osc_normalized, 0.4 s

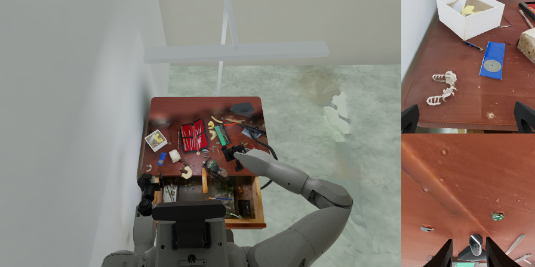R 556 -209 18, 36 14 -92, -36 93 0, 31. L 446 238 28, 93 -2 -38, -1 -100 2, 89. Camera 67 -29 1210, 47 -1 -88, -5 -100 -1

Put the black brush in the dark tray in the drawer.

[0.012, 0.003, 0.000, -0.006, 0.001, 0.009, 0.89, 0.000, 0.000, 0.000, 0.000, 0.000, 0.000, -0.98]
